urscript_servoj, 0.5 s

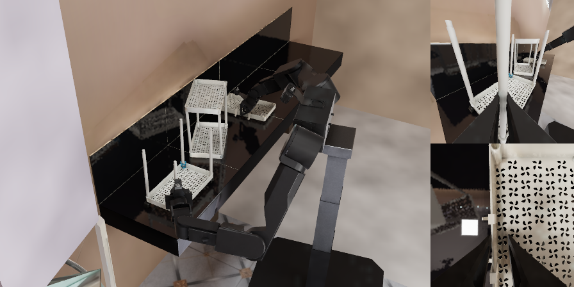R joints -56 65 95 -42 -98 15 28, 548 -645 31, 43 -7 -90, -16 -99 0, 29. L joints 19 -32 -7 74 35 -64 -3, 579 208 170, 48 -88 0, -88 -48 0, 10. Torso joints 80. Base. Camera -38 1552 1380, 27 -78 -56, -95 -32 0
servoj([-0.9698, 1.1262, 1.6580, -0.7322, -1.7144, 0.2705, 0.4895]) # right
rq_move(181) # right
servoj([0.3239, -0.5616, -0.1184, 1.2855, 0.6089, -1.1240, -0.0449]) # left
rq_move(231) # left
set_torso([0.080])
set_base([0.000, 0.000, 0.0000])

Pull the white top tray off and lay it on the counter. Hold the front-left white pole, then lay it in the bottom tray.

servoj([-1.0259, 1.2321, 1.5968, -0.8600, -1.6612, 0.1998, 0.6027]) # right
rq_move(177) # right
rq_move(255) # left
set_base([0.000, 0.000, -0.0001])
